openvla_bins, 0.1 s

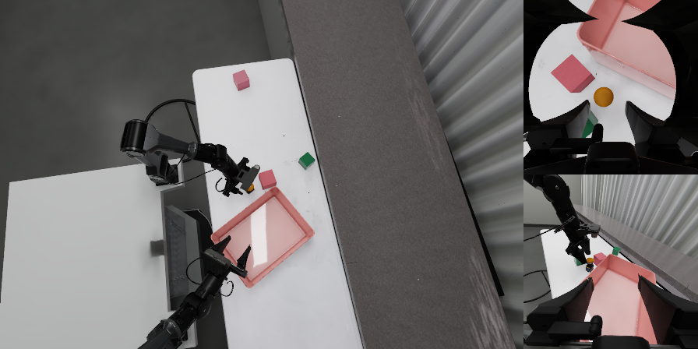R -78 230 1016, 52 -68 51, 85 37 -38, 71. L -68 40 1193, 34 44 83, -47 84 -25, 61. Camera 1255, 0 -28 -96

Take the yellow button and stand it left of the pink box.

128 128 128 128 128 128 184 126 125 123 128 128 128 158
